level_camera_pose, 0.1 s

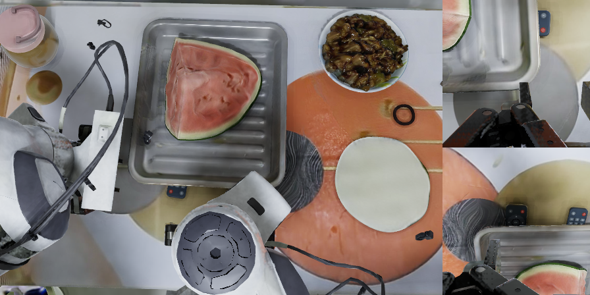R -1 833 113, 1 98 18, -100 0 4, 88. L -180 926 222, 35 93 11, -9 15 -98, 44. Camera 1100, 0 96 28, 100 0 0
R500708278501598518400500504088 L455732306535593511491515402044

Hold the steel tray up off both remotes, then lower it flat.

R498709278500598518400500504088 L456733306536593511494514401045
